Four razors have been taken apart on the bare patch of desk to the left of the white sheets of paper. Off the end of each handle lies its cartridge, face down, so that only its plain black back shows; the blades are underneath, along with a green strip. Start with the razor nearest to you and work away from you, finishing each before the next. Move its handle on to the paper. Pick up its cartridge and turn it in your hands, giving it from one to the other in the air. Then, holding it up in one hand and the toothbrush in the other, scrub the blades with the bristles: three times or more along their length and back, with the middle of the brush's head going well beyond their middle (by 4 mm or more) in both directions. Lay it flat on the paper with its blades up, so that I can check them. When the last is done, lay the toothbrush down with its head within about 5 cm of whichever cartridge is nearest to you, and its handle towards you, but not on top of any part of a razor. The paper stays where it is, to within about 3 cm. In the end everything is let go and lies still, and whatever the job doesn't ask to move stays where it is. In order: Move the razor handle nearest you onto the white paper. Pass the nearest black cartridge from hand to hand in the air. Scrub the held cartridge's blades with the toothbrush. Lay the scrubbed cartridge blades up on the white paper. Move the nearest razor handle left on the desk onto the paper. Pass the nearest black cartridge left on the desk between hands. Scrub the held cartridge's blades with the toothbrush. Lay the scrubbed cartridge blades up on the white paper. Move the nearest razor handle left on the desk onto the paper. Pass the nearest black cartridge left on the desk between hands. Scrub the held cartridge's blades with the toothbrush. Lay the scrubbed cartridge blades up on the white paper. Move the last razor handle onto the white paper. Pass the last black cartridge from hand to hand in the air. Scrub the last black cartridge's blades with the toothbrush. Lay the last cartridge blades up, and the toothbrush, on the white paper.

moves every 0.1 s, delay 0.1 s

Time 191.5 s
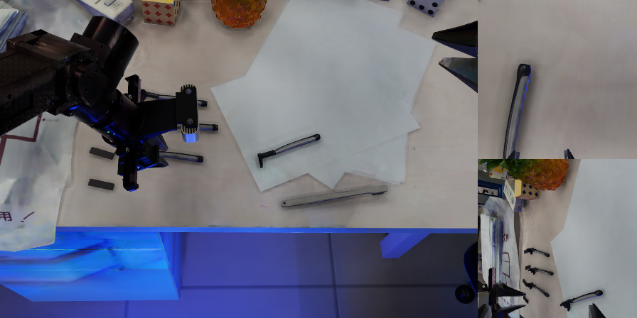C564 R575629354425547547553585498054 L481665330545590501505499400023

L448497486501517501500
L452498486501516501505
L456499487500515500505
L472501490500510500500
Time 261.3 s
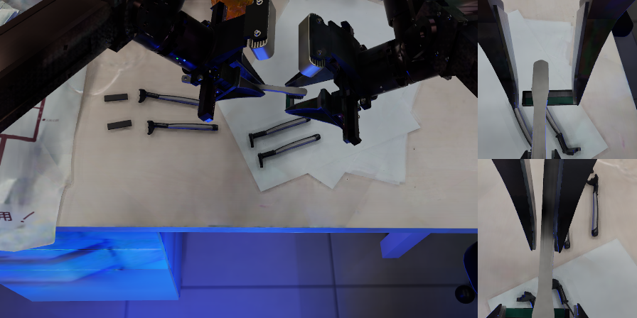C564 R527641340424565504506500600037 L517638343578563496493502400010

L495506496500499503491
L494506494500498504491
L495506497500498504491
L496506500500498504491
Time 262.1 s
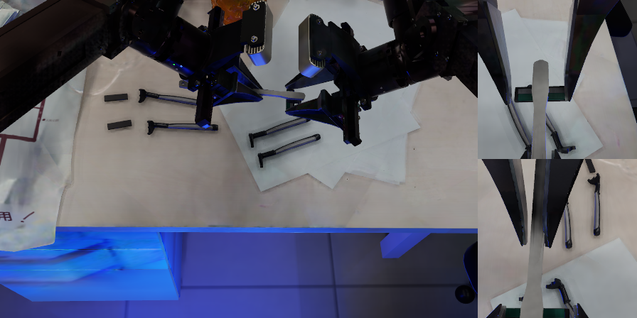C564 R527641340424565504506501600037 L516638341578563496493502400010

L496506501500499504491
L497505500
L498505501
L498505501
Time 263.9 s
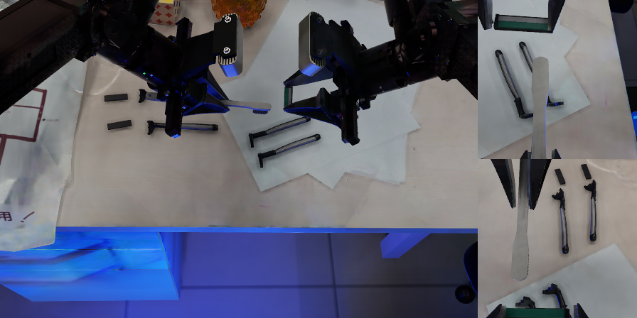C564 R526640340422563505506499600037 L505641339571570497498499400010

R532528527498532497490 L499517473505496486491
R537531534498538496490 L502521473505495485491
R537530536499539497490 L502520474506495485491
R538528536499540497490 L504518480506496486491
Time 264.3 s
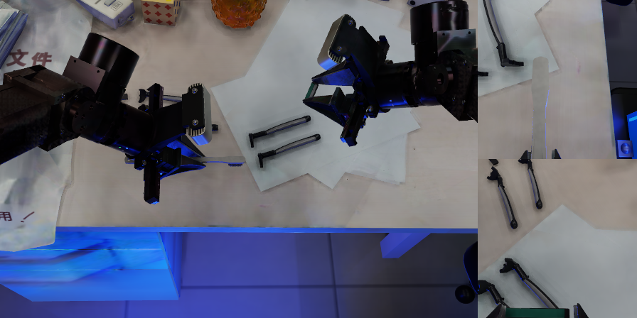C564 R537649349430563534544501590037 L497660324573568503507498400010

R538528535499540498490 L506516486506498487491
R539527534500540498490 L509511495505500488491
R540529533499540498490 L512507502505502490491
R532531527499531498490 L512501504504503491491
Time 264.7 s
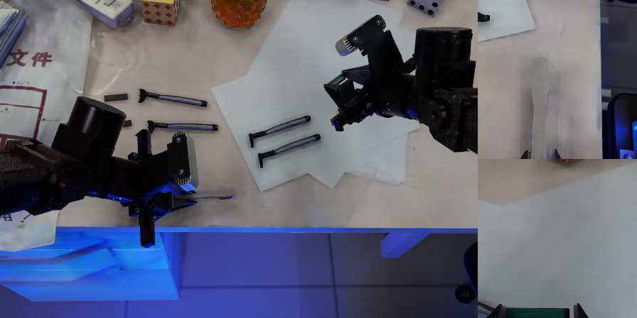C564 R549658361452563561579501561037 L495673317576565510513499401010

R523532520499523498490 L512497503504504491491
R513531512499513498490 L509496501503503493491
R508529508500508497490 L507497499501503494491
R506523504500505497490 L505497499500502496491
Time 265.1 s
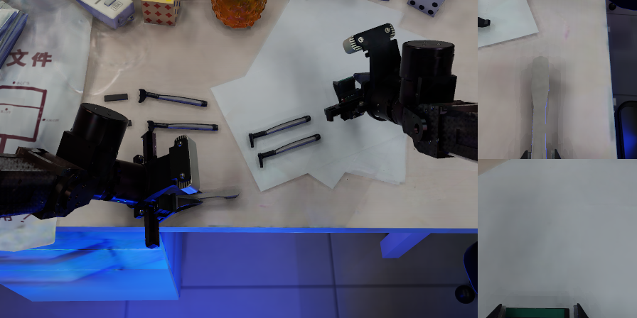C564 R554668367465564569590502543037 L497675319579560510511502401010

R506519502500504497490 L504497498500502497491
R507514502500504497490 L504497498
R507513501499504497490 L504497498
R507510500499504497490 L504497498
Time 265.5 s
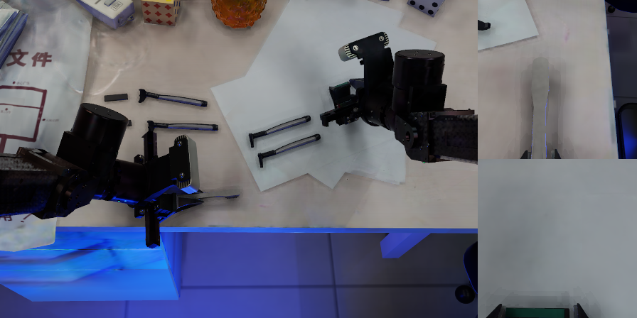C564 R554673368466563570590502542037 L497675319580559510511502401010

R507508499499504497490 L504497498
R507507499499504497514 L504497498500501498516
R507507499499504497512 L504497498500501498516
R507507500499504497510 L504497497500502497512
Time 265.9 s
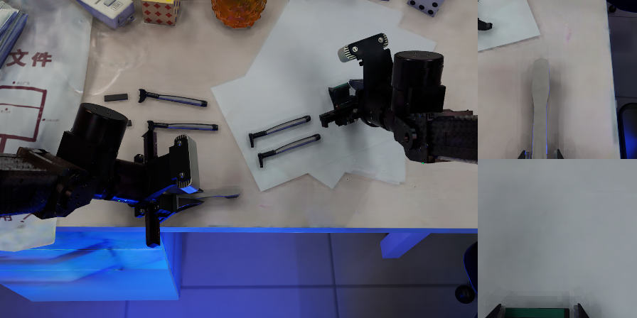C564 R554673368466563570591502542038 L497675319580559511511503401012

R507507499499504497500 L504498493498503497500
R506505499499503497500 L504497493498503497500
R503503500 L504497493498503497500
L504498493498503497500
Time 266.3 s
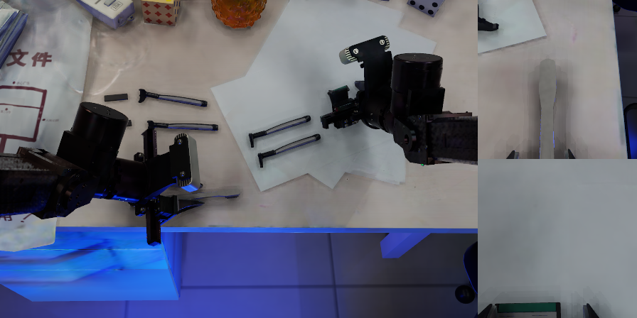C564 R556675368469564570592500540048 L497675320580559512512504401024

L504498493498503497500
L504498493498503497500
L504497493498503497500
L504498493498503497500
L504498493498503497500
L504497493498503497500
L504497493498503497500
L504498493498503497500
R501493499 L504490493498503497500
R502486498 L504483493498503497500
R504472495499501503507 L502472498498503498500
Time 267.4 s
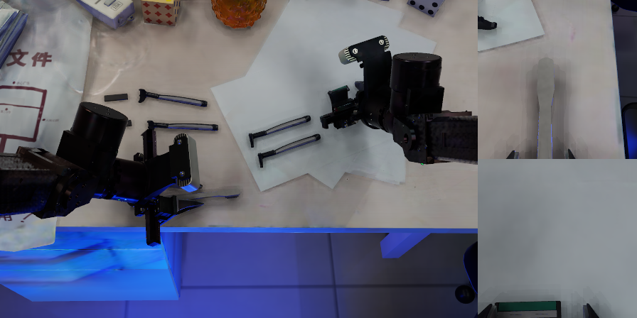C564 R556674368470565570592500539048 L497675319579560511512503401024

R507461495498502506507 L503461505500504498500
R511457491492503516500 L501462518502505499500
R516459486486504524500 L495473526501505502500
R518461482482504530500 L491481531500506505500
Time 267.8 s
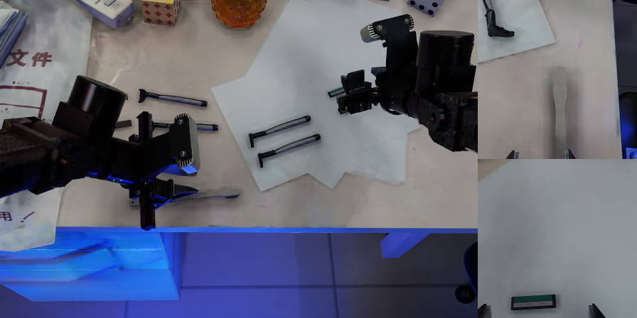C564 R559660366465565567592513536054 L494667324574567509512501401024

R517460481481504532500 L491484531500507506500
R516459480480504533500 L492484532500507506505
R515458480480504533500 L492484532500506505505
R515458480481504533500 L492483533500505505505
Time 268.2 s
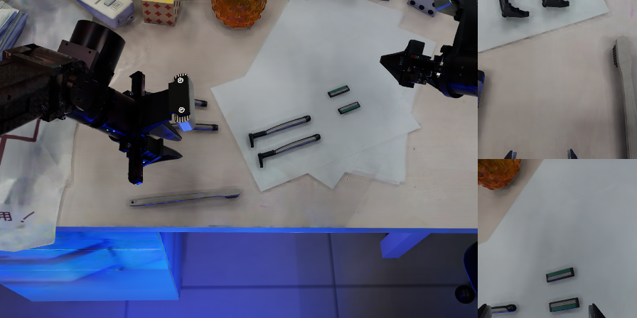C564 R568645361445562556582553521054 L488666337562578505507500400027

R515459480481504533500 L492483533500505505500
R510469483484503526500 L496485526500505503500
R506475486488502520500 L500486518500504500500
R501486492494500512500 L505487510501503496500
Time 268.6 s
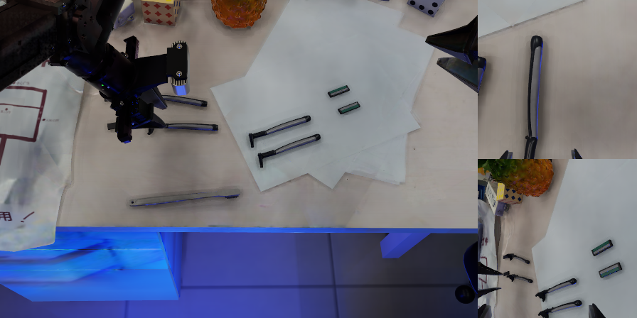C564 R576632356430552549560580501054 L481664348551586500504498400031

R498492496498500507500 L509487505502502494500
R497496498500499504500 L511487504502501492500
R498496499 L512486505503501492500
R498496499 L512486505503501492500
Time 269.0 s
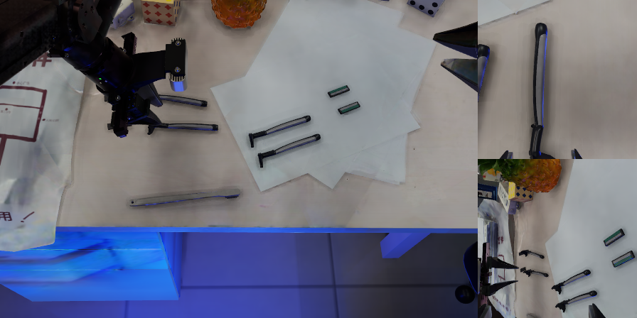C564 R576630355427549547554584497054 L480665349548588498503497400031

R498496499 L512486505503501492500
R498496499 L511488504502501492500
R499498499 L508491502502501495500
L504494501501500497500
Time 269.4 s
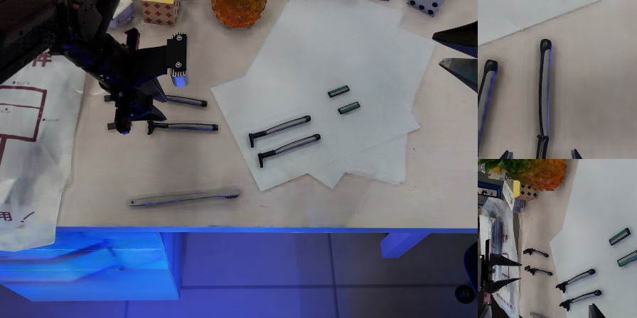C564 R575629355426548547553585498054 L482663350553585500502498400031

L502496501
L502498500
hold
hold
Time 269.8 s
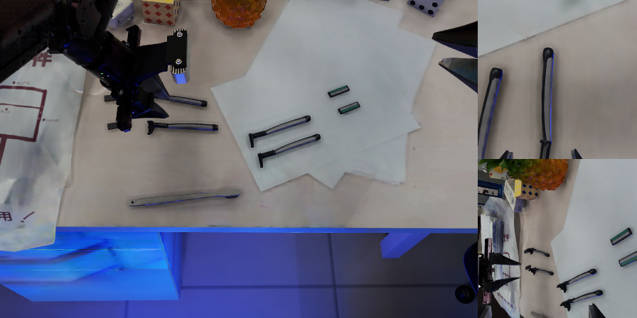C564 R575629354425547547552585498054 L483661350554584500502499400031

hold
L508511500500501500500
L515522499
L517530499500502500500
L513531499
L507524501
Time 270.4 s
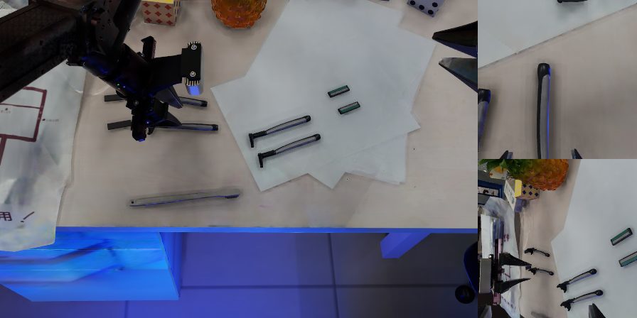C564 R575629354425547547553585498054 L488668350555584500500500400031

L504520501
L502515501
L500512500
L499508500
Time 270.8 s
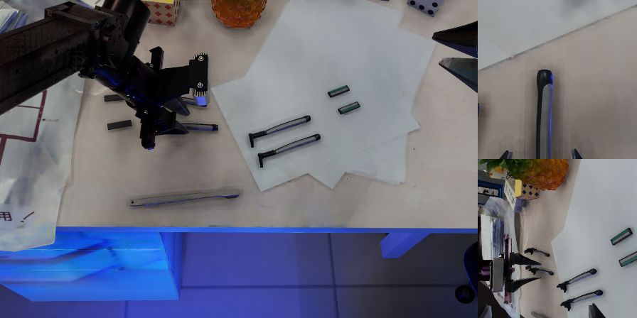C564 R575629354425547547553585498054 L490673350555583500500500400031

L499507499
L498506499
L498506499
L498506499
L498506499
L498505500
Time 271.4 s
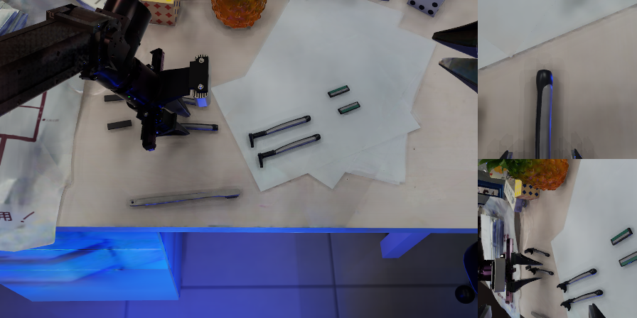C564 R575629354425547547553585498054 L490674350555583500500500400031

L499503500
hold
hold
hold
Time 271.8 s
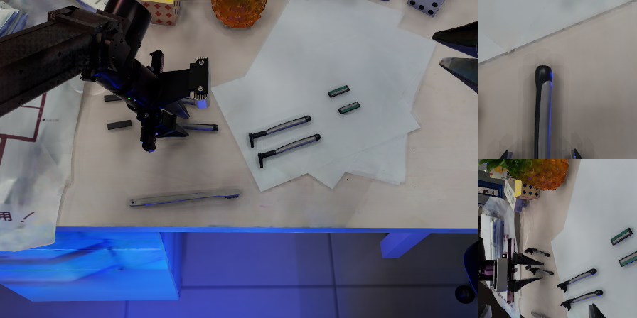C564 R575629354425547547553585498054 L490675350555584500500500400031

L500500500500500500469
L500500500499500500469
L500500500500500500484
L500500500500500500492
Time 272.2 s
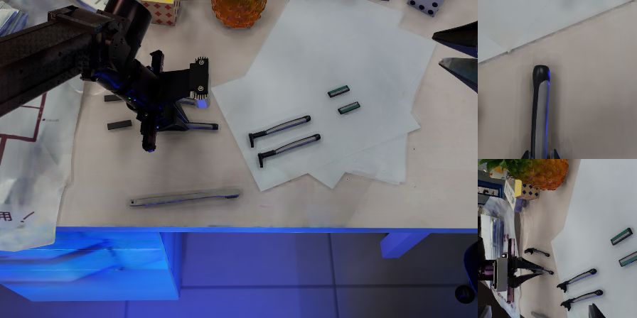C564 R575629354425547547553585498054 L490675350554584500500500400009

L500500500500500500492
L500500500500500500492
L502491500
L503483501
L512469503500497500492
L519460504500494500492
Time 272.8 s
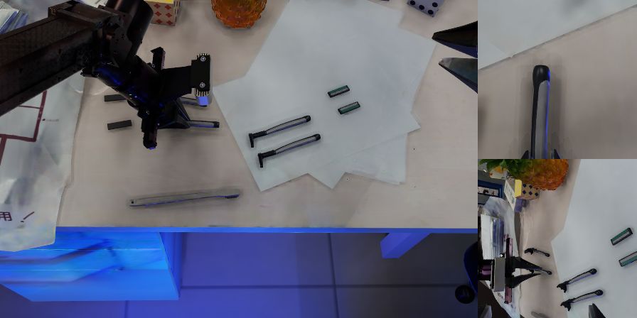C564 R575629354425547547552585498054 L490673350554584499500499400009

L538467509500484499492
L552480513500475499492
L557493516500472499492
L555499519500473498492
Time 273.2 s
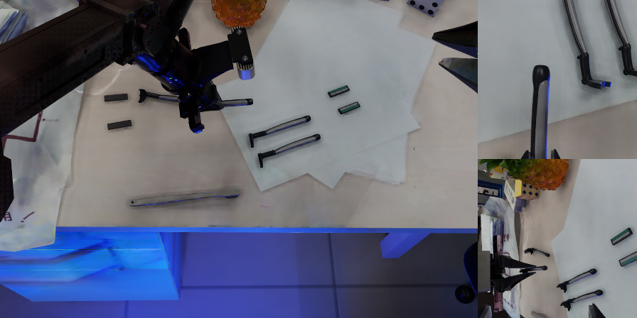C564 R575629354425547547552585498054 L506663353552584511520500402009

L541510517499481499492
L530516515500489499492
L520518511501495499492
L514516509
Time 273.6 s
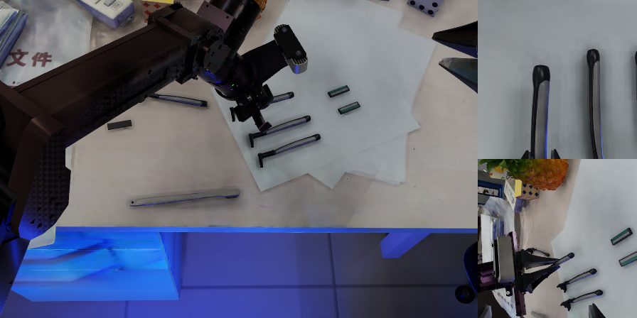C564 R575629354425547547552585498054 L522669358549585519539499408009

L509509507
L505505505
L502501505
L501501503
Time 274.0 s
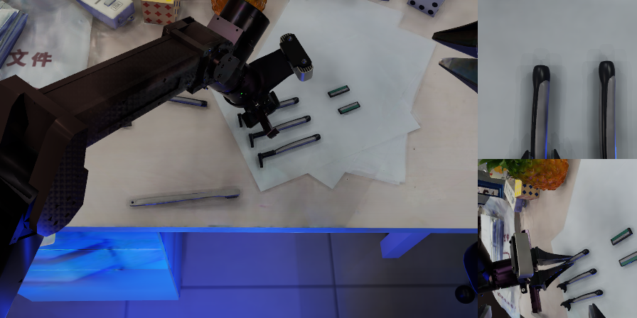C564 R575629354425547547552585498054 L524674359549585520540499408009

L501500503
L500500502
L500499502500500500516
L500499502500500500516
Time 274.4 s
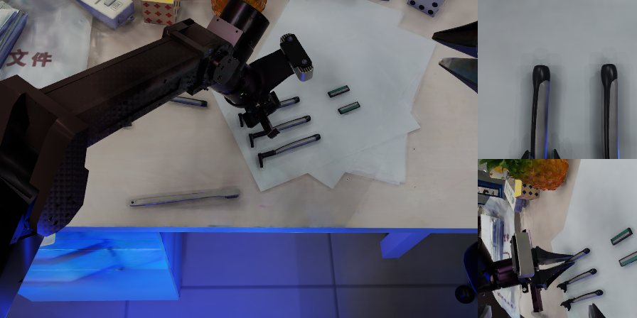C564 R575629354425547547552585498054 L524674359550584521540499408010

L500499501500500500511
hold
hold
hold
hold
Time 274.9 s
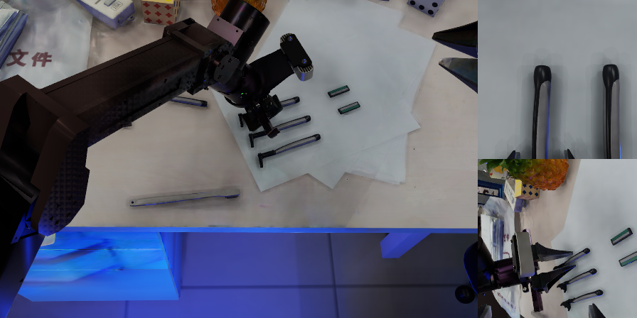C564 R575629354425547547552585498054 L524674359550584521540499408023

hold
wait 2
L498493500
L497486499
L491474497
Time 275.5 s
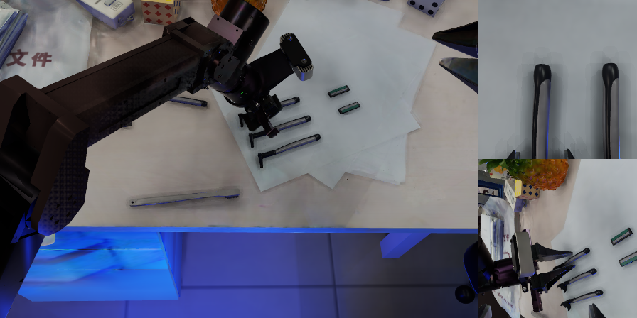C564 R575629354425547547552585498054 L524674359550584521540499408023

L486463497
L471470495501502501500
L457486492500504503500
L447498491499504504500
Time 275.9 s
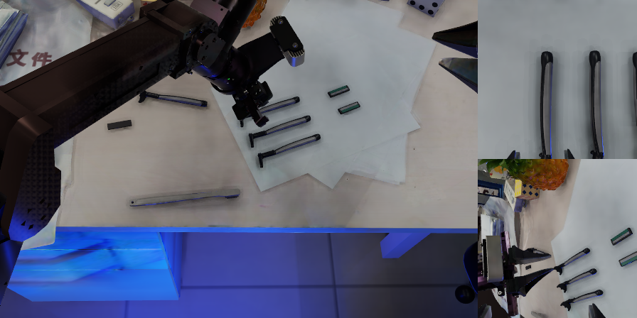C564 R575629354425547547552585498054 L517664358549585520539499408023

L446499491499505504500
L447497491500506503500
L447498490500507503500
L447499490500507503500
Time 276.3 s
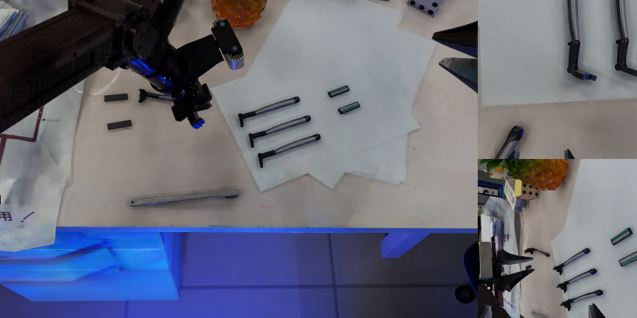C564 R575629354425547547552585498054 L495664355545587517536499407023

L447499489499507503500
L447499489499506503500
L447499488499506503500
L451501489499506503505
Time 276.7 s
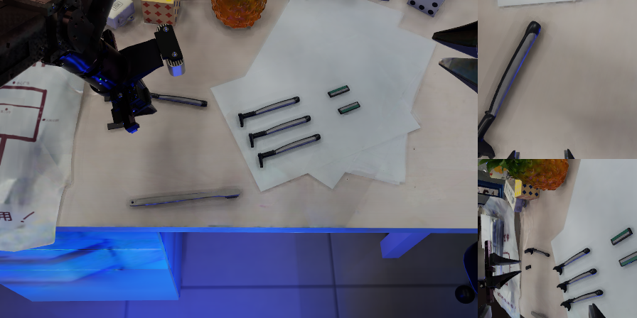C564 R575629354425547547552585498054 L474664352543589513530499405023

L456502489499506503505
L472503491499505501500
L487503493500504500500
L498502495500503499500
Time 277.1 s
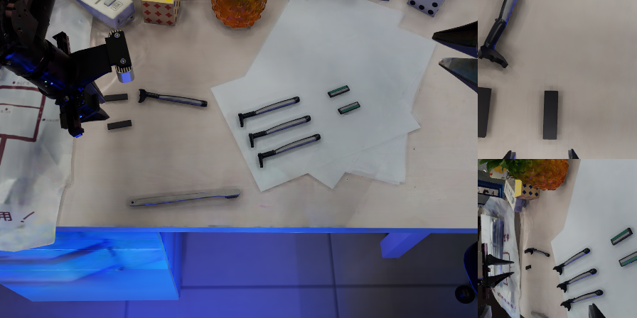C564 R575629354425547547552585498054 L458665350540591510526499404028

L501500497
L502498499
L501498498
L501498498
L502498498
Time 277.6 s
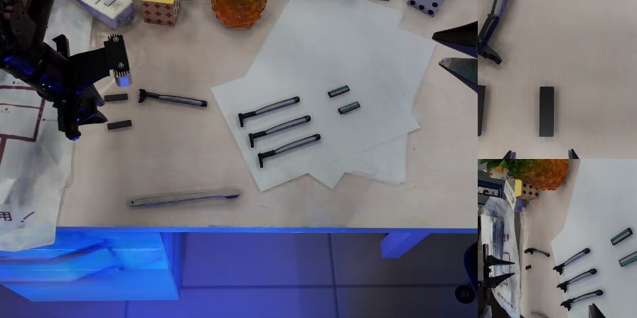C564 R575629354425547547552585498054 L458666349540591510525499403028

L501499498
hold
hold
hold
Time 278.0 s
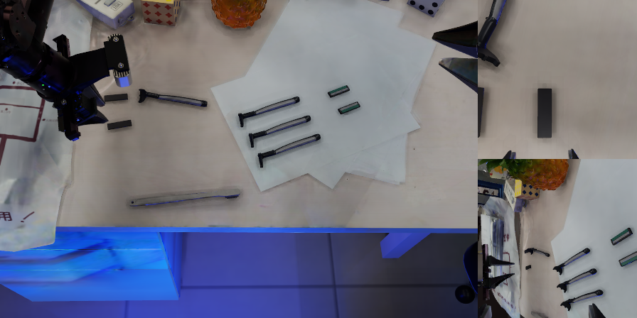C564 R575629354425547547552585498054 L458665349541591510524499403028

hold
L507509501
L513517503
L513522504
L510523504
L505519504
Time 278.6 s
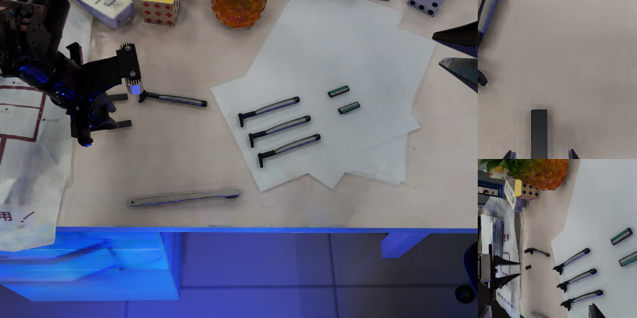C564 R575629354425547547552585498054 L462670349542590509523499403028

L503515503
L500511502
L500508502
L500506502
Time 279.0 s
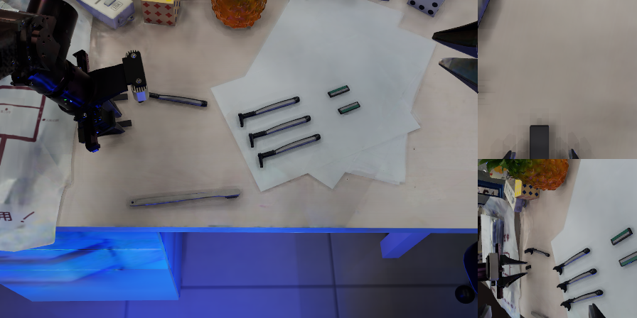C564 R575629354425547547552585498054 L463674350542590510524499403028

L499505501
L499504501
L499504501
L499504501
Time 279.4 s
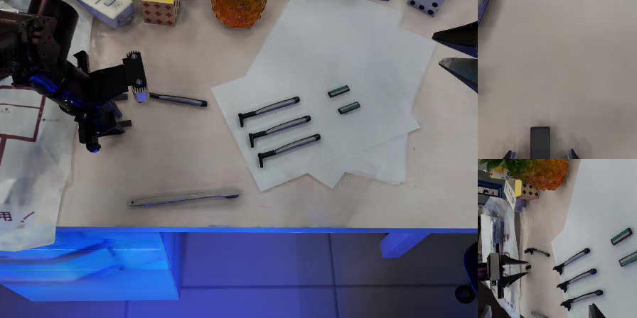C564 R575629354425547547552585498054 L463675350542590510524499403028

L499503501
L499502501
L499502500
L499502500
L499502500
L499502500
hold
L500501500500501501472
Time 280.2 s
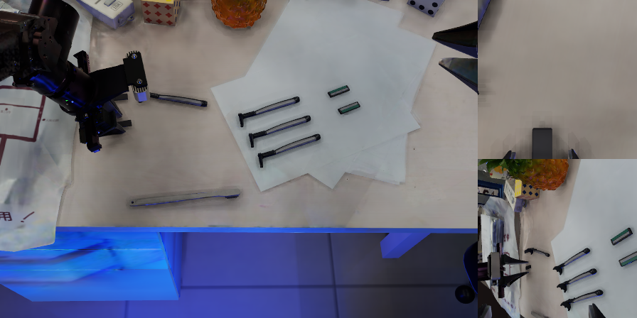C564 R575629354425547547552585498054 L463675350542590510524499403028

L500501500500501500472
L499502499500500501486
L498501500500500501491
L498501500500500501491
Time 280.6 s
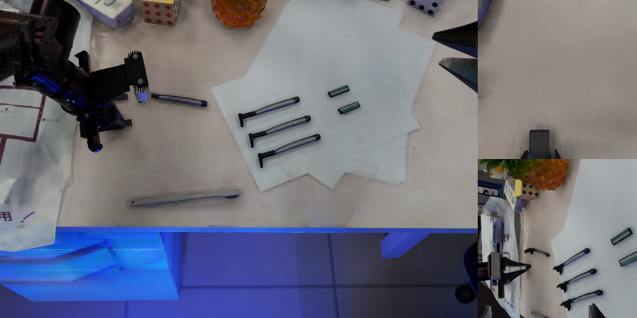C564 R575629354425547547552585498054 L464675350542590510524499403010

L498501500500500501491
R492498497499502503500 L499495500
R484497494498504507500 L499488500
R468492490497506515500 L507472497500500493491
R457489487496509521500 L518458495500500485491
R451485486495510525500 L531447494500500475491
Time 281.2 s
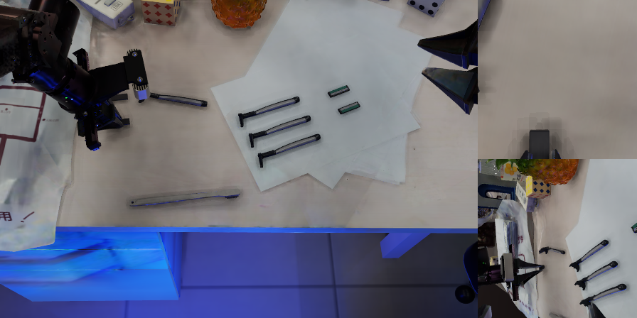C564 R567629350423540550542591491054 L464672349543590509524498403010

R452483488495511526500 L536445492500500470491
R453483488494512526500 L539445490499500468491
R454483489494513525500 L539444491500500467491
R455482490494514526500 L539443491500500467491
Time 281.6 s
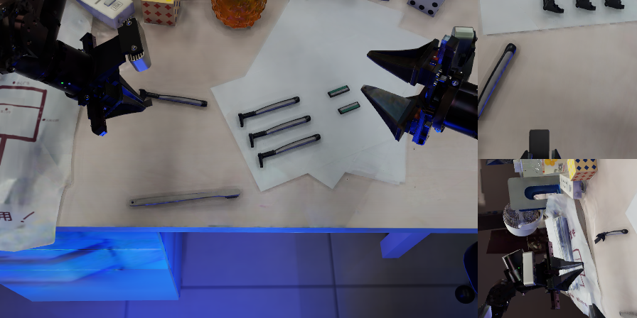C564 R546626342419520556510597480054 L476655347569572510524490404010

R456482490495515527500 L539441491501500467491
R457482490495515527500 L539440491501501467491
R458481490495515526500 L538439491501501466491
R463483496496513521500 L537440491501501467491
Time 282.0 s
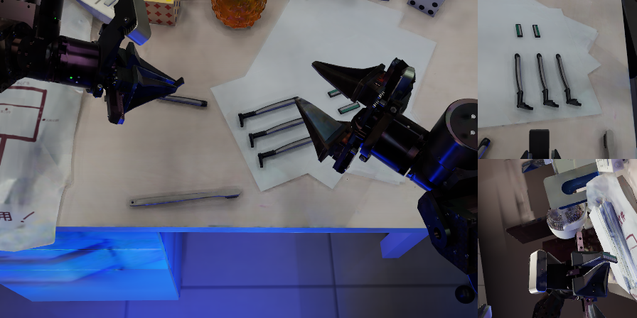C564 R526622334424501565478594472054 L489638345590541512522481404010

R468487502497511516500 L535438491501501468491
R473491509499508510500 L526447492502502474491
R475490512501506506500 L518457492502502480491
R483491511501505503500 L508473494502502489491
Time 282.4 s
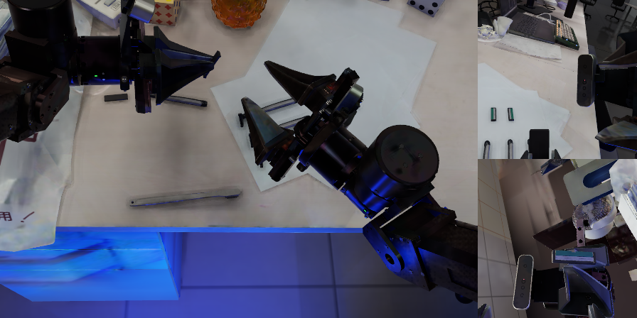C564 R512619334430493571462588471054 L501622343599509514516474405010

R488493508501504502500 L503486496501502496491
R495496507501503501500 L500492498
R500499505 L500493497
R502498504 L500493497
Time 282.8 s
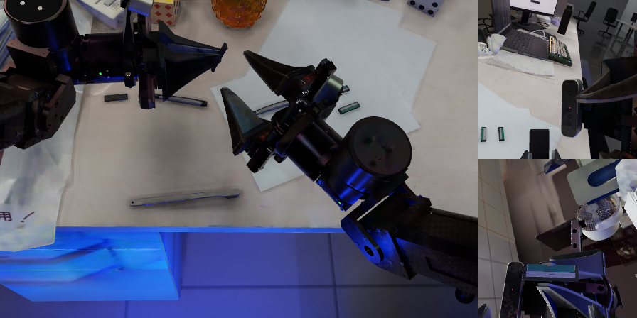C564 R507618335431492572460587471054 L503619342599503514514473405010

R502497504 L500493497
R502497503 L500493498
R502497503 L500495498
R502498503 L499496499
R501498502 L499498499
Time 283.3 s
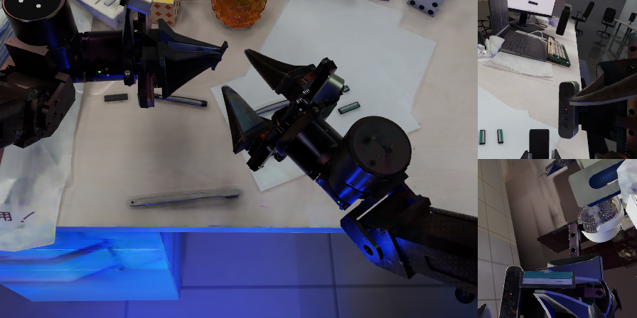C564 R507618336432492573460587472054 L503618342599503513513474404010

hold
hold
hold
hold
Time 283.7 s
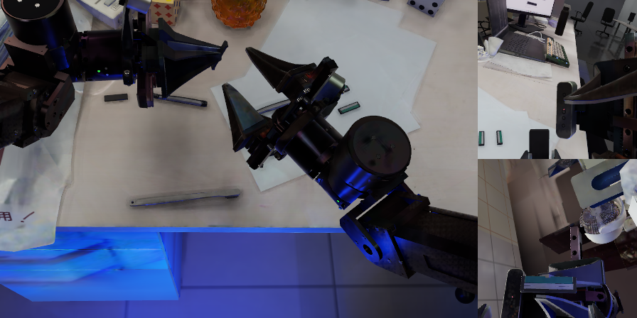C564 R508618336432491573459587473054 L503617342599503512513474404010

R495501503500499501500
R490502507500498502500
R488501508499497502500
R488499506499497502500
R490499504
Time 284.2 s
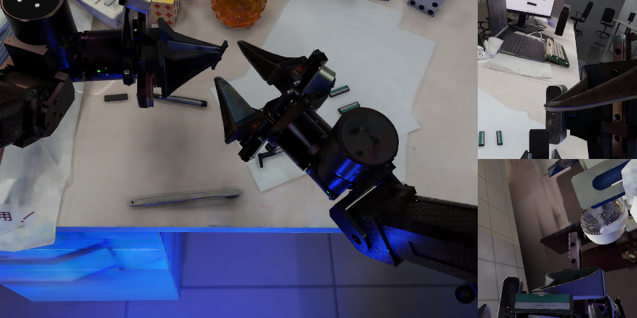C564 R505618340432490573458587473054 L503617342599502512513474404010

R491501504
R494500502
R496500500
R497500499
